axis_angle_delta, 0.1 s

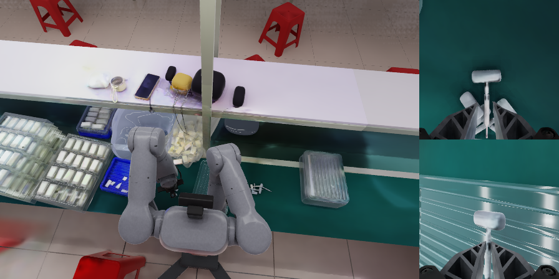R 255 -97 42, 52 -11 -85, -85 1 -53, 4. L 246 182 51, 1 0 -100, -44 90 0, 14. Camera -106 -47 1334, 48 3 -88, 10 -100 1

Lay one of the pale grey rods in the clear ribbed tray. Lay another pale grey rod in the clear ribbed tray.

right position: -0.3 -0.1 -1.1; rotation: 0.32 0.48 -0.82 0.9; gripper: 0.0
left position: -0.6 -0.2 -1.9; rotation: -0.43 0.90 0.05 0.3; gripper: 1.3
